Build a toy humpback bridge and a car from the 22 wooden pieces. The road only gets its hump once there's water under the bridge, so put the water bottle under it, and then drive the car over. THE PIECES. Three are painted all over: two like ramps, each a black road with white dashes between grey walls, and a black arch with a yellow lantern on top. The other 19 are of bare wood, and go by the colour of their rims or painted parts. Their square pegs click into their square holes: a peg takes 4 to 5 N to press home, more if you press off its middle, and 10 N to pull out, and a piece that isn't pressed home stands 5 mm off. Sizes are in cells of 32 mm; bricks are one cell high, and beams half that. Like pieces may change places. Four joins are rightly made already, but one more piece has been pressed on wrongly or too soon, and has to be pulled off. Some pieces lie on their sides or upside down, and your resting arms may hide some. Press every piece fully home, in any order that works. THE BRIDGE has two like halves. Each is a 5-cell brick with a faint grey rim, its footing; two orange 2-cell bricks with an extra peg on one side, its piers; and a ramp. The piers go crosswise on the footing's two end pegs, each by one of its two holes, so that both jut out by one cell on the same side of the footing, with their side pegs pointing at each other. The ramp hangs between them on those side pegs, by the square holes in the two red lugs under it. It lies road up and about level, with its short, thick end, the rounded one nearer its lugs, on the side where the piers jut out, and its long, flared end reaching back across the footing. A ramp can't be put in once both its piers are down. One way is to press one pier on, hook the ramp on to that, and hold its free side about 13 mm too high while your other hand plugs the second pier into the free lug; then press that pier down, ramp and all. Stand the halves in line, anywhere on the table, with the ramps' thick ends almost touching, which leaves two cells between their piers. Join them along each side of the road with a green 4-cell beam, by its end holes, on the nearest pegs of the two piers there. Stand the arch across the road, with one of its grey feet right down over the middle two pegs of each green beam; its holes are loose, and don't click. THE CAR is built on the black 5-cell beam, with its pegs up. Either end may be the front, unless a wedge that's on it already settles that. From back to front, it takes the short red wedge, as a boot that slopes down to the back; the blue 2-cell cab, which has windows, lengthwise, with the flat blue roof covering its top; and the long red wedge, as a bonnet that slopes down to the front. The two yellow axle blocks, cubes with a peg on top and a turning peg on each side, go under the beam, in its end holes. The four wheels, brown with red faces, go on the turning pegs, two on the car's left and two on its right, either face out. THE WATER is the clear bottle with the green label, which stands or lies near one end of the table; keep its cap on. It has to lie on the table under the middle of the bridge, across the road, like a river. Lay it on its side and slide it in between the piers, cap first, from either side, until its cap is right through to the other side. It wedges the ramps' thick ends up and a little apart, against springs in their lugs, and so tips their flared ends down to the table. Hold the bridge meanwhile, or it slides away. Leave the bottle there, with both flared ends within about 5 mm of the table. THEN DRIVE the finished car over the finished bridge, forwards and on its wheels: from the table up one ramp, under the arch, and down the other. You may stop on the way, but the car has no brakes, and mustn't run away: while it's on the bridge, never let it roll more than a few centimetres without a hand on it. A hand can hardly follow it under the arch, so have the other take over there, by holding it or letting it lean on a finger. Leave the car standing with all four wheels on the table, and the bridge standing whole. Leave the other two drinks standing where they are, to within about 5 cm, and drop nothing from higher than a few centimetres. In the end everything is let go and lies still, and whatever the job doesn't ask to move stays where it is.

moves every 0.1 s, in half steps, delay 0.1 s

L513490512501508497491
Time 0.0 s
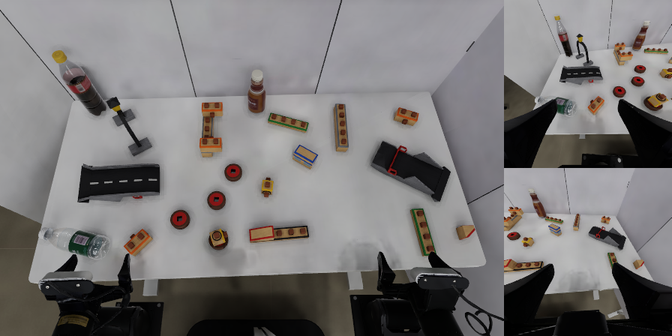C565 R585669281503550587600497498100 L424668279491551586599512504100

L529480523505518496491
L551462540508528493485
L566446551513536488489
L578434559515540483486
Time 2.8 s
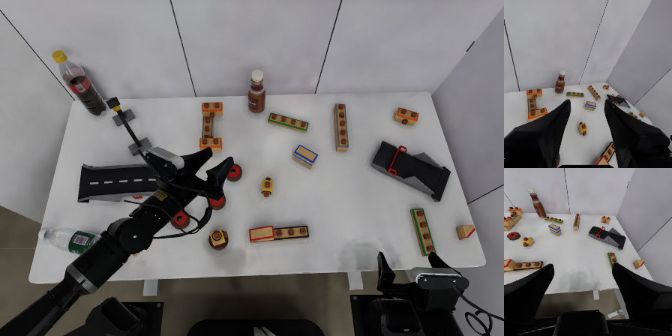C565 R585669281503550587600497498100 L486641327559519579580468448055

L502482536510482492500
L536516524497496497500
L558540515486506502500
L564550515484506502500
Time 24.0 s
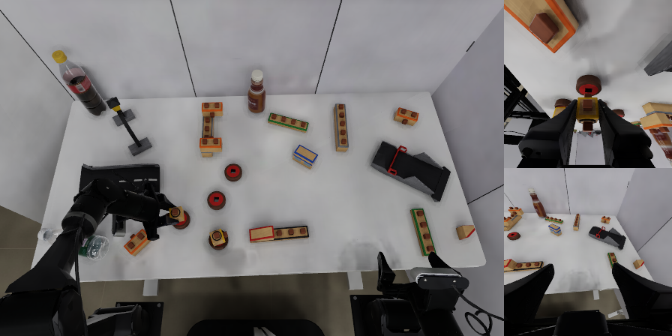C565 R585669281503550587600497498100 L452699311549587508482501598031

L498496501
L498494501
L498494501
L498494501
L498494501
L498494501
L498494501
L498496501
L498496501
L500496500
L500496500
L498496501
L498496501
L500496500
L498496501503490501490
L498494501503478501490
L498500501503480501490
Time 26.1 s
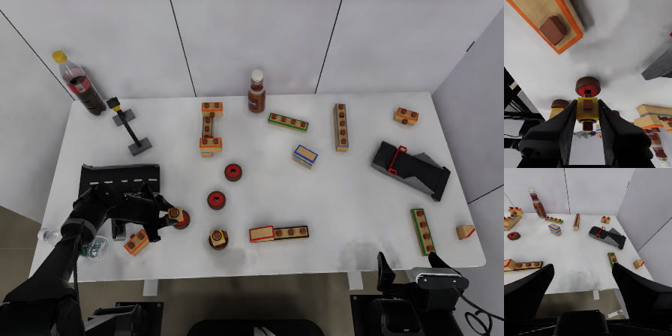C565 R585669281503550587600497498100 L452700310547587513474500597031

L503504503
L503502503
hold
hold
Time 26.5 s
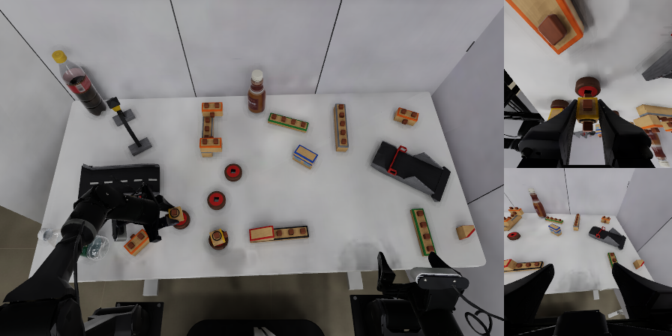C565 R585669281503550587600497498100 L452700311547587513474499597031

hold
hold
L504504500
L504504500
L502506499
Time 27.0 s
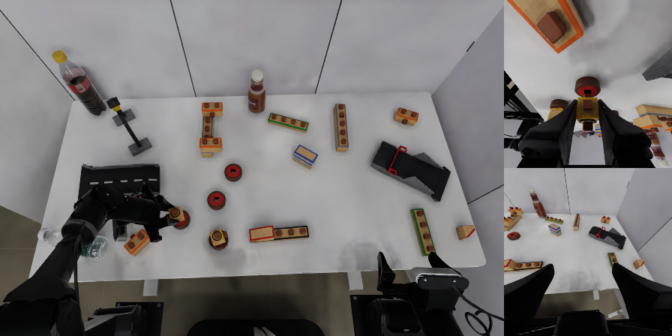C565 R585669281503550587600497498100 L452700311547587514473499596031

L502508499
L500510500
L500510500
L500508500
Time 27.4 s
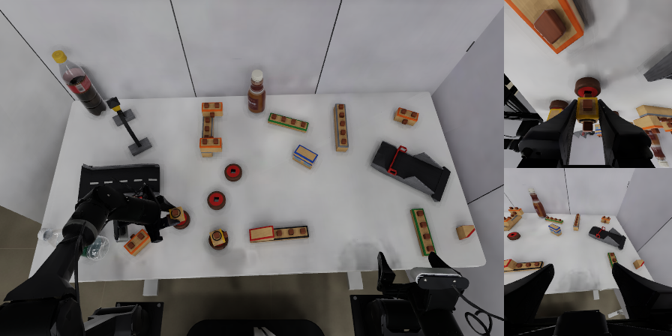C565 R585669281503550587600497498100 L452701311547587514473499596031

L500508500
L500506500
L500506500
L501506497
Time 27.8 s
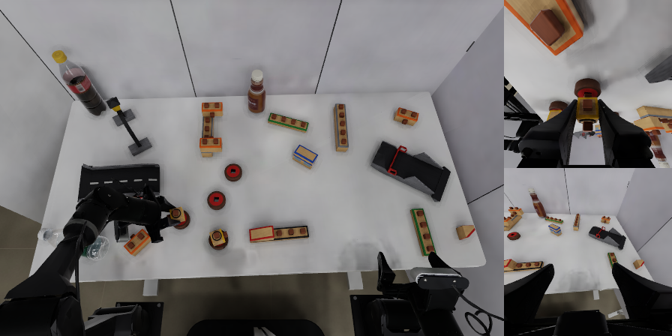C565 R585669281503550587600497498100 L452702311547587514473499596031

L499506498
L502506499496500502490
L502504499
L504502498
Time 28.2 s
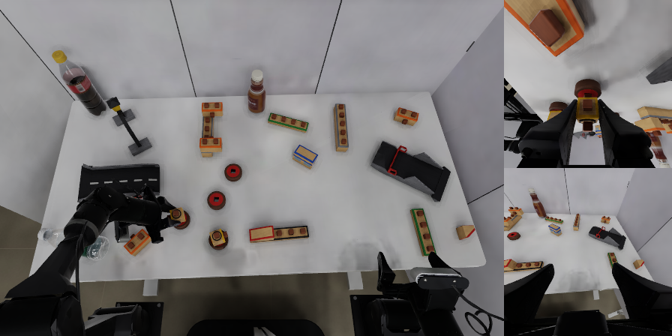C565 R585669281503550587600497498100 L452702311547587514473499596031

L501502497
L498502496
L493502494
L491502495
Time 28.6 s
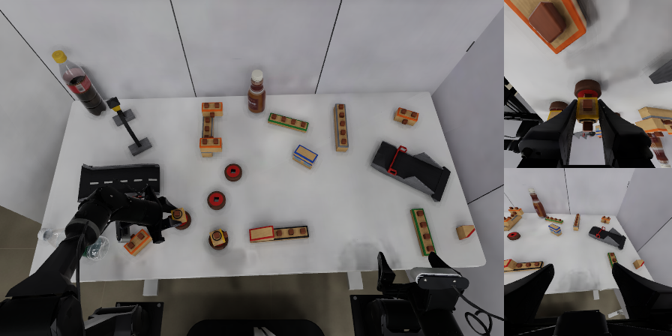C565 R585669281503550587600497498100 L453702310548587513473500596031

L490502496
L489502500
L489502500
L493502503
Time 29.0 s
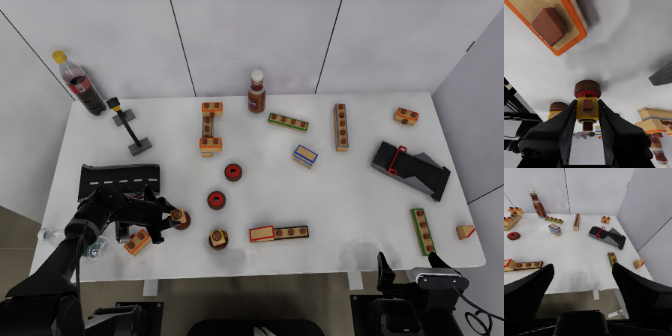C565 R585669281503550587600497498100 L452703310547587514473500596031

L495502504
L498502505
L499500507
L499500507
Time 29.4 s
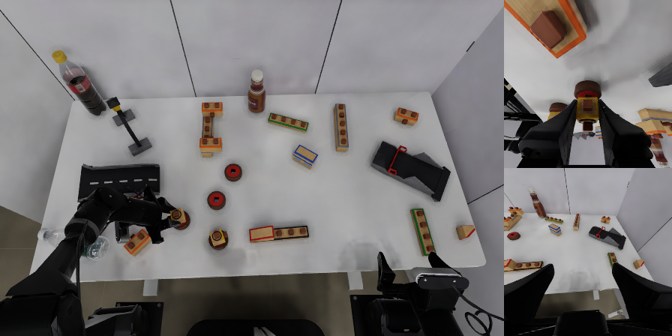C565 R585669281503550587600497498100 L452703310547587513473500596031

L500498506
L502498506
L503498503
L497500503
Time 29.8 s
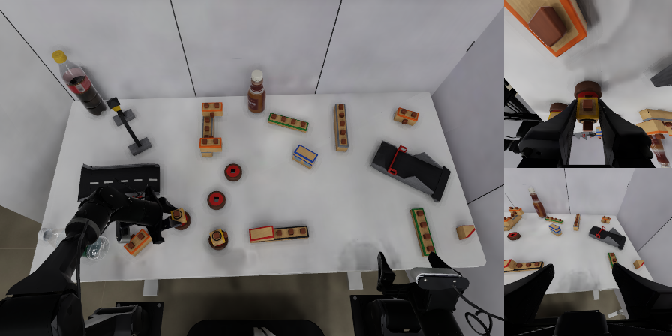C565 R585669281503550587600497498100 L453703310547587513473500596031

L493500503
L493502503
L493504503
L494504502
L494504502
L494504502
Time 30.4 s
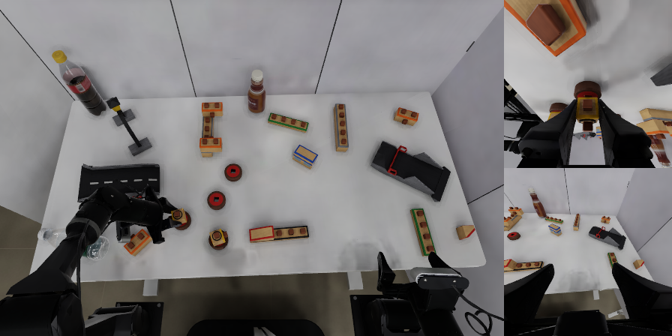C565 R585669281503550587600497498100 L453703310547587513474500596031

L496504502
L496502502
L496502500
L496502502
L496502502
L496502502
L496502502
L496502500
L496502502
L496502502
L498508494
L500512489496500502490
L498516486
L498518484493500503490
L496518484493500503490
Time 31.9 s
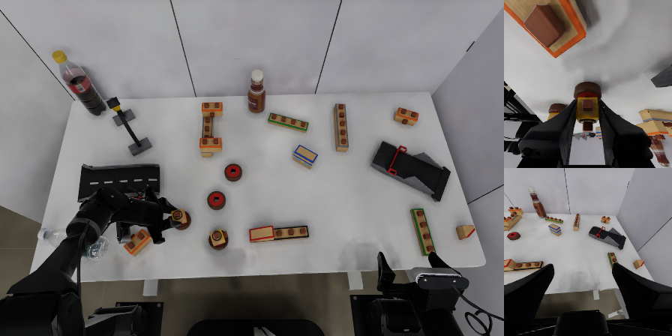C565 R585669281503550587600497498100 L453704310547587513473500596031

L495520483493502503490
L495518483493502503490
L495518483493502503490
L496518484492502501490
L496518484493502503490
L496520480491502504490
L495524478491502504490
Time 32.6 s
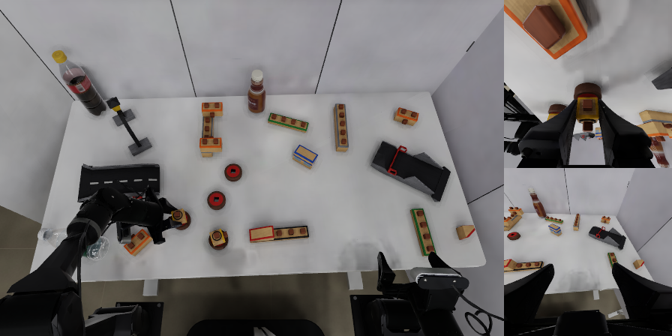C565 R585669281503550587600497498100 L453704310547587513473500596031

L494526474488502503490
L493528473488504503490
L494526474489504505490
L494526474489504505490
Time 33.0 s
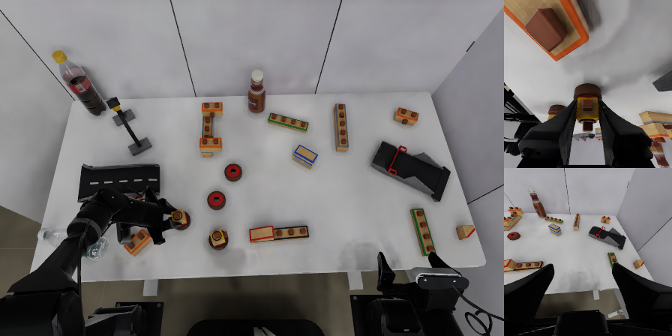C565 R585669281503550587600497498100 L453705310547587513472501596031

L497518482493502503490
L499508487496502502490
L498510486
L498510486494502500490
L499504492496502502490
L500498496500502500490
L500498500502502499490
L502498504504502500490
L502492504
L501486502
L502478499
L501470502
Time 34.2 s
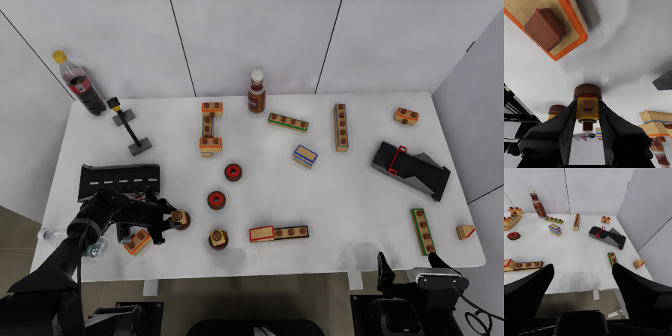C565 R585669281503550587600497498100 L453704310547587513473500596031

L501474502
L502482499
L502488499
L502488499
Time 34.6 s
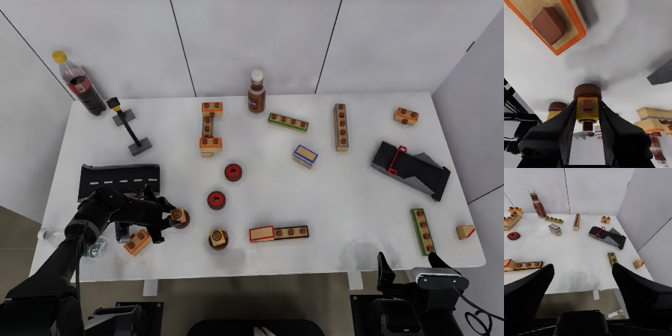C565 R585669281503550587600497498100 L452702311547587514472499596031

L502488499
L502488499
L502488499
L502488499
L502492499
L502496499
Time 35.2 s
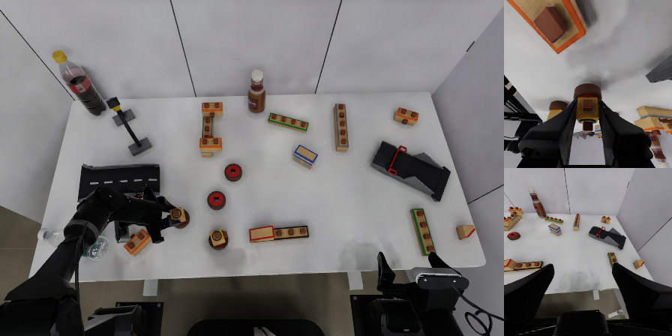C565 R585669281503550587600497498100 L453701311547587514473499596031

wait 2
L500504500
L500510500
L500514500
L500520500
L500526500
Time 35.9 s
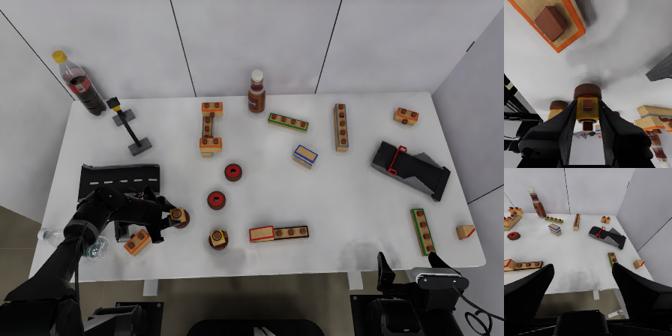C565 R585669281503550587600497498100 L453701310547587514473499596031

L500526500
L500520500
L500516500
L500514500497498499517
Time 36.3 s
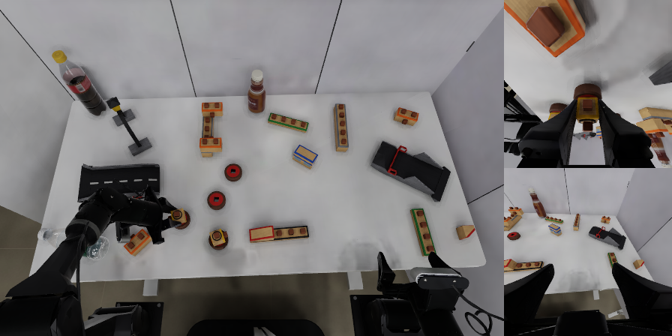C565 R585669281503550587600497498100 L453703310547587514474499597031

L500512500497498499517
L499512498497498499511
L500510500
L500510500
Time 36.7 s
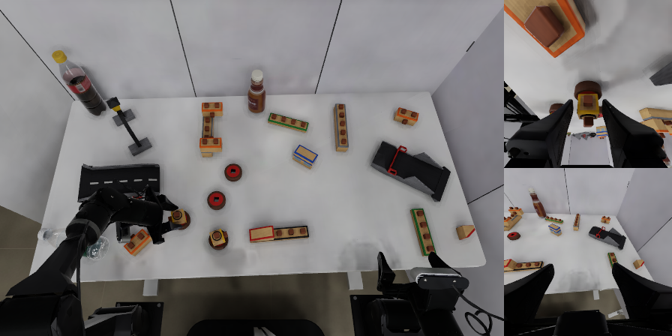C565 R585669281503550587600497498100 L453703310547587514474499597046

L498510501
L498512501
L500510500
L498510501
L498510501
L498510501
L500510500
L500510500
L498510501
L499510498
L499510498
L499510498
L499508498
L499508498
L499508498
L498506501
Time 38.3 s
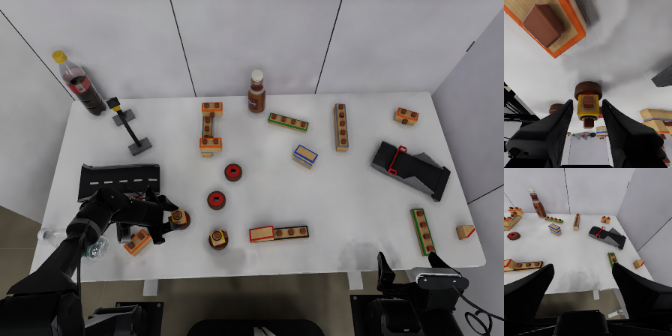C565 R585669281503550587600497498100 L453704310547587513474499597046

L498506501
L500506500
L500504500
L498504501
L500504500
L500504500
L498504501
L498504501
L500504500
R489490509497490499495 L475492493499500509500
R475480519494482496495 L453478485499502518500
R463468530493474494491 L433468478499502529500
